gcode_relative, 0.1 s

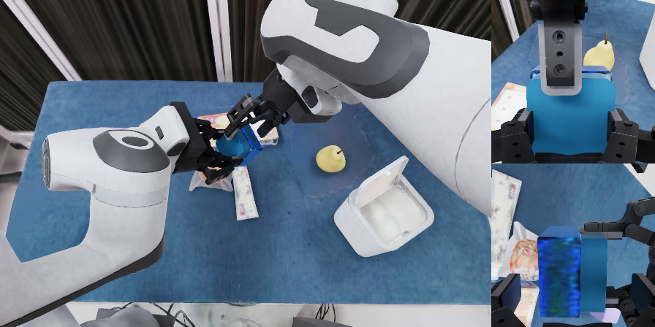R 412 41 251, -33 52 -79, -42 66 62, 85. L 389 68 233, 42 -66 -62, -85 -53 0, 50. Camera 110 11 853, 37 4 -93, 10 -100 0

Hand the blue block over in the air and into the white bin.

T1 G91 G1 X0.6 Y-1.0 Z-1.2 A0.0 B0.0 C0.0 S75.0
T2 G91 G1 X0.0 Y0.0 Z0.0 A0.0 B0.0 C0.0 S38.0
